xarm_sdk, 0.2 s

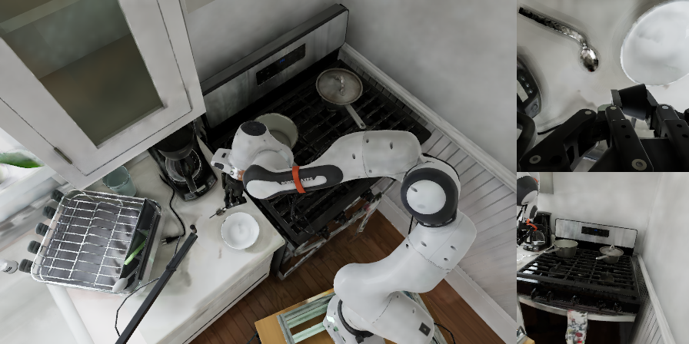R 467 255 139, -14 32 -94, -99 -12 10, 25. Camera 50 316 1198, 41 -16 -90, -37 -93 0
arm.set_servo_cartesian([467.3, 255.2, 139.4, 173.6, 19.7, -85.2])
arm.set_gripper_position(245)

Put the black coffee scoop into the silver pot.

arm.set_servo_cartesian([536.1, 194.9, 168.1, 173.5, 19.0, -87.7])
arm.set_gripper_position(0)
